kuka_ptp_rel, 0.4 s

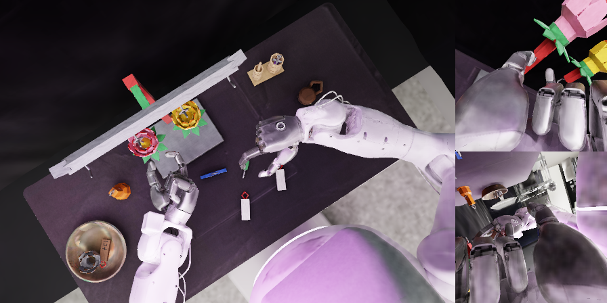R joints 38 -55 43 106 -101 8 29, 357 -46 209, -22 76 -61, -83 -48 -29, 40, tips -54 -69 197, -51 -120 198, -27 -77 97, -7 -80 91, 11 -88 81. L joints 48 -59 25 107 117 -5 -11, 509 132 242, 97 -10 21, -10 -99 0, 33, tips -50 74 194, -48 115 194, -27 77 97, -6 80 92, 12 87 83. Camera 379 24 1045, 6 -5 -100, -58 -81 0

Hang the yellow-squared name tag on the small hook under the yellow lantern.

R: PTP_REL {A1 2.97, A2 0.99, A3 -3.05, A4 0.85, A5 -7.84, A6 2.10, A7 0.17}
R: GRIP(41.7)
L: GRIP(36.1)
